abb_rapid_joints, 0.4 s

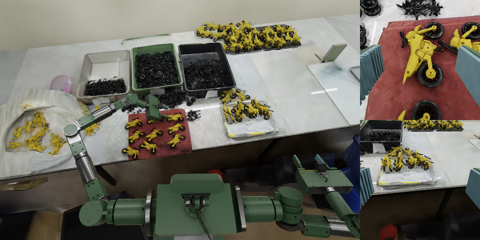R joints 134 10 -29 -139 124 107 58, 179 -473 361, 92 -2 -39, -1 -100 4, 86. L joints -10 60 18 -78 -141 44 59, 613 129 79, 10 -75 -66, -99 -10 -4, 67. Camera -110 46 1136, 53 0 -85, -2 -100 -1
T_ROB_R: MoveAbsJ [134.5,9.8,-29.5,-138.6,124.5,107.1,58.5], vmax, fine, tool0;
T_ROB_R: g_MoveTo 86.0;
T_ROB_L: MoveAbsJ [-10.3,60.2,17.7,-78.2,-140.9,44.2,58.8], vmax, fine, tool0;
T_ROB_L: g_MoveTo 66.5;

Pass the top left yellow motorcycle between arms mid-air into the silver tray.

T_ROB_L: MoveAbsJ [-10.6,58.9,18.2,-78.5,-140.6,45.5,59.3], vmax, fine, tool0;
T_ROB_L: g_MoveTo 66.8;
